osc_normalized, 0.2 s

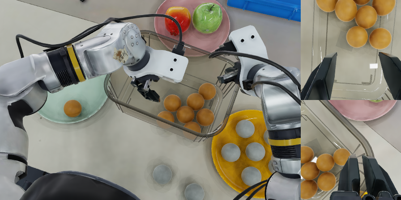R 396 -101 118, 43 40 -81, 67 -74 -1, 7. L 328 21 88, 2 -45 -89, -100 -1 -2, 51. Camera 68 -43 695, 35 12 -93, 33 -94 0

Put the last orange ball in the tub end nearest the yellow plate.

[0.000, 0.000, 0.000, 0.000, 0.000, 0.000, 1.00, -0.014, 0.119, 0.128, -0.080, -0.035, 0.218, -0.28]
